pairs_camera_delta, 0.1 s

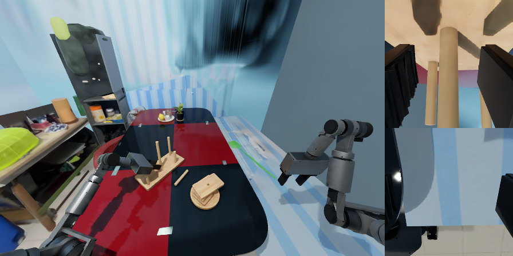R 437 238 576, -2 82 58, 100 1 2, 72. L -220 227 793, 56 29 77, -68 -36 63, 42. Base. Camera 652, 1 -87 -50

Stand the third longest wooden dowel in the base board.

R: position x=+0 y=+0 z=+0 rotation rx=+0.0 ry=-0.1 rz=+0.0 | L: position x=-22 y=-8 z=-43 rotation rx=-0.2 ry=+0.0 rz=+0.3 grip=+1
